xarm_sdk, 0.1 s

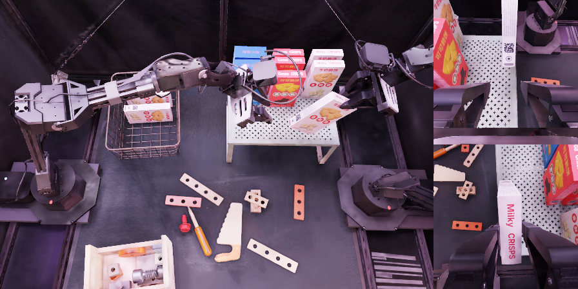R 137 -288 336, 1 65 -76, 100 -1 0, 20. L 138 -119 283, 1 -77 -63, -100 -2 0, 38. Camera -293 8 957, 44 0 -90, 2 -100 1
right.set_servo_cartesian([137.0, -287.8, 336.3, 179.9, -40.3, 89.7])
right.set_gripper_position(292)
left.set_servo_cartesian([138.5, -119.1, 282.7, 179.6, -50.7, -88.6])
left.set_gripper_position(566)

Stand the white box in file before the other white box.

right.set_gripper_position(0)
left.set_servo_cartesian([143.9, -79.4, 268.5, 179.4, -44.8, -87.7])
left.set_gripper_position(585)
